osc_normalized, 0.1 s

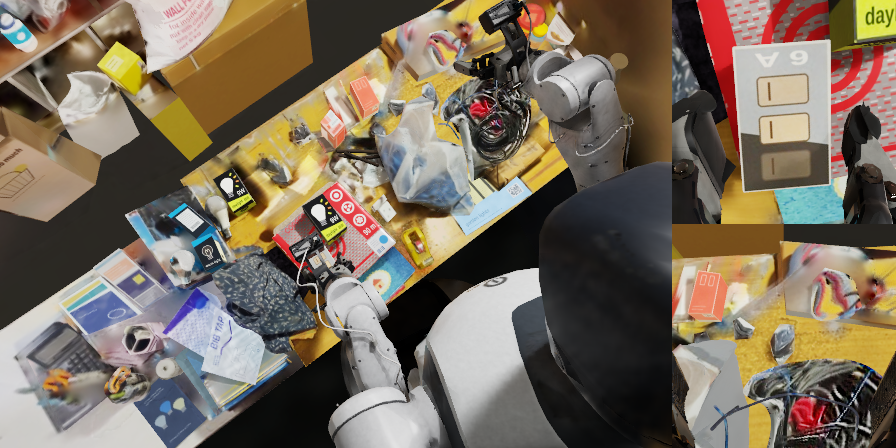R 559 -248 325, 81 13 -58, 17 -99 2, 119. L 297 216 105, 51 8 -85, 16 -99 0, 73. Camera 175 226 1129, 20 -7 -98, -39 -92 -1

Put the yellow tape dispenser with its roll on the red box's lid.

[-0.061, 0.046, -0.032, 0.001, 0.016, 0.060, -0.91, -0.007, 0.003, 0.079, 0.005, -0.009, -0.021, -0.22]
